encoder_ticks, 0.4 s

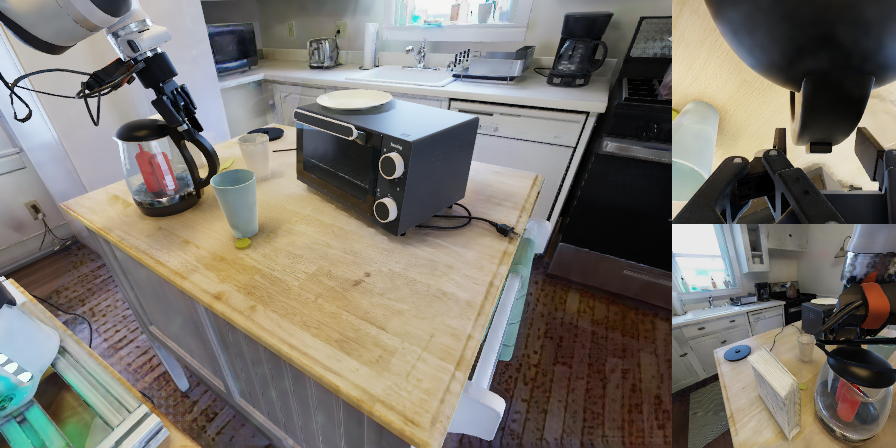R joints -20 -5 39 -141 -23 139 91, 478 112 173, 18 -25 -95, 82 58 0, 55. Camera 33 -565 399, 69 47 -55, 54 -84 -4
1825,1987,2489,449,1788,3627,3083,55

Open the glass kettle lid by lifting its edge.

1816,2009,2489,436,1751,3654,3111,55
